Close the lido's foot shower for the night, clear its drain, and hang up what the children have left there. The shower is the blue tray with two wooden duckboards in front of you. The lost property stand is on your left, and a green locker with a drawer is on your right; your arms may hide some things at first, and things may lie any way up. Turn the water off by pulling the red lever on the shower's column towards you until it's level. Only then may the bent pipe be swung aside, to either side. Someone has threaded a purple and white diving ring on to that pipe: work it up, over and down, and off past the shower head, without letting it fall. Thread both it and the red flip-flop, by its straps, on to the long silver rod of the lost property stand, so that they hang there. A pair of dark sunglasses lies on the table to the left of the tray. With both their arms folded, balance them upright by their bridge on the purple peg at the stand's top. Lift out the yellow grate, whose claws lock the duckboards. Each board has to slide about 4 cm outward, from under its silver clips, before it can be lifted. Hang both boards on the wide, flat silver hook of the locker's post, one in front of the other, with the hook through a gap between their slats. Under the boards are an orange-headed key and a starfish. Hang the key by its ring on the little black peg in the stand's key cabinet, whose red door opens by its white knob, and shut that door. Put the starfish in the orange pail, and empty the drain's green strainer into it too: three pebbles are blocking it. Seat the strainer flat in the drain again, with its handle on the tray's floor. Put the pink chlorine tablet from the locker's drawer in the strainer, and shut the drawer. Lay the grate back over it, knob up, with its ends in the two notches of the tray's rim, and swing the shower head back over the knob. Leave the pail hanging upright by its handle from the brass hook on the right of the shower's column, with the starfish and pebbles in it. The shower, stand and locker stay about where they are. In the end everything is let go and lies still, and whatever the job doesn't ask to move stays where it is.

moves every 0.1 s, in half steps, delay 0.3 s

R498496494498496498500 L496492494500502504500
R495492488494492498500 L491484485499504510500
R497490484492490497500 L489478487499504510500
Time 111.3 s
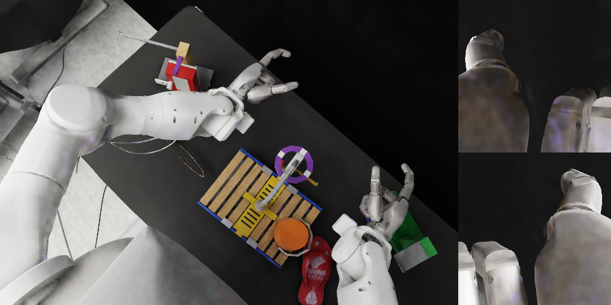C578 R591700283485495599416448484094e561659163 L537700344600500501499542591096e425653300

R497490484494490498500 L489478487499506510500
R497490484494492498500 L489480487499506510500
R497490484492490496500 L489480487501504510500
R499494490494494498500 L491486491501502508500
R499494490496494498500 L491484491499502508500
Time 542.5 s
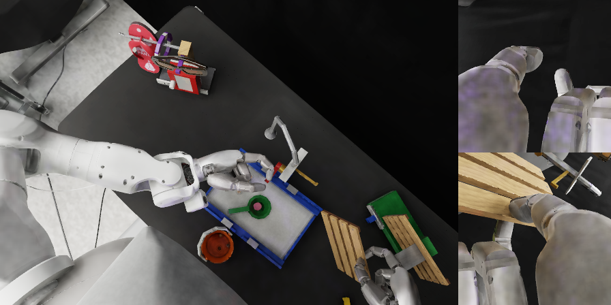C578 R574700234452569554414477453003e556636121 L518683275584483448553550569022e390660289

R514506495493500492500
R514506495493500492500
R521510491489500487500
R523512491487500485500
R523512491489500485500
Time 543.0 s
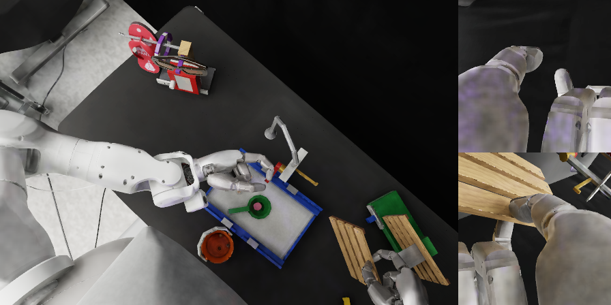C578 R580702232461579547412483455003e556636121 L518683275584483448553550569022e390660289

R512508495493498492500
R512508495492498494500
R516508493491500491500
R516508493491500489500
R514508495493500490500
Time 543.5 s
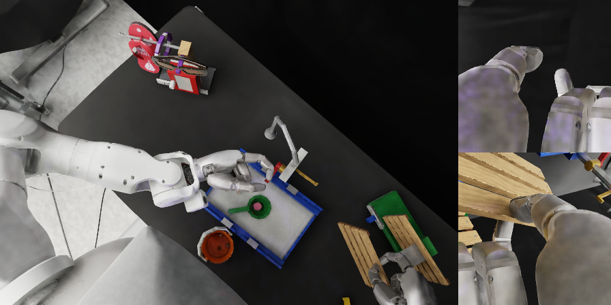C578 R585705230470587539411489456003e557637122 L518683275584483448553550569022e390660289

R512508495493500492500
R510508495492500494500
R508506497496500496500
R508504497496500496500
R508504497494500494500
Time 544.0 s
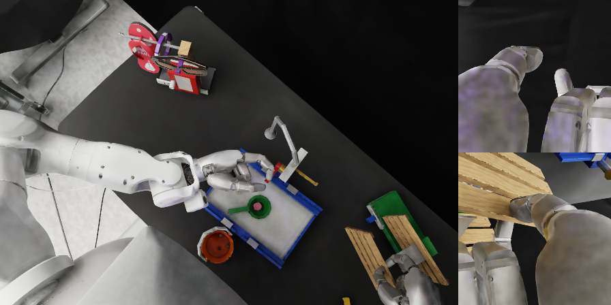C578 R589707229477592533410493457003e557638123 L518683275584483448553550569022e390660289

R508506497494500494500
R508506497496500496500
R506504496496500496500
R506504496
R506504496496500496500
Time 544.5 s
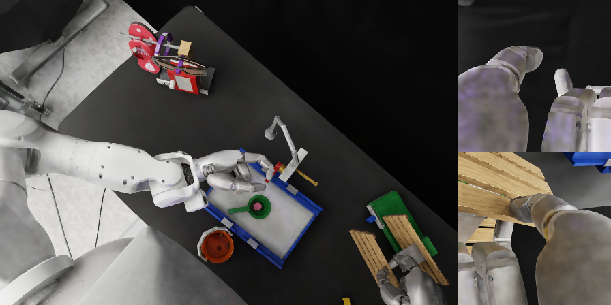C578 R591708228482594530410496457003e557639124 L518683275584483448553550569022e390660289

R506504496494500496500
R506504496496500496500
R506504496496500496500
R506504496496500496500
R506504496496498496500
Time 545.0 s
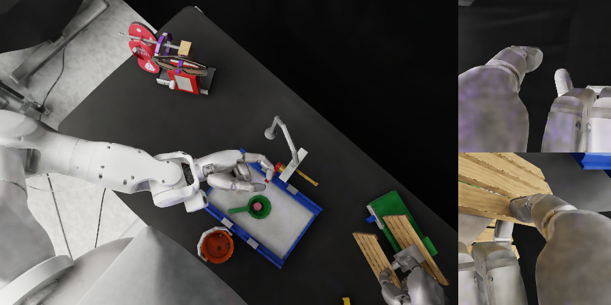C578 R593709227485595527409498458003e557639124 L518683275584483448553550569022e390660289

R506504496496500496500
R506504498
R504502498
hold
hold
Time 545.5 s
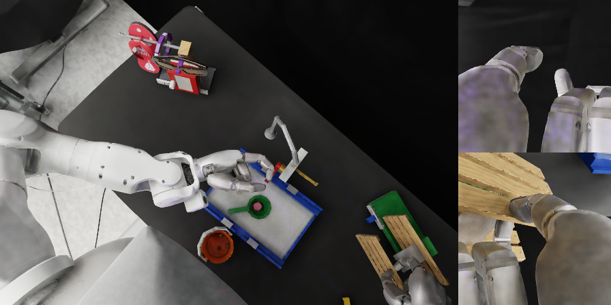C578 R594709227488596524409500458003e558640125 L518683275584483448553550569022e390660289

hold
R506500504
R511500511
R511500513498502498500
R507500508
R508500506
R512500505
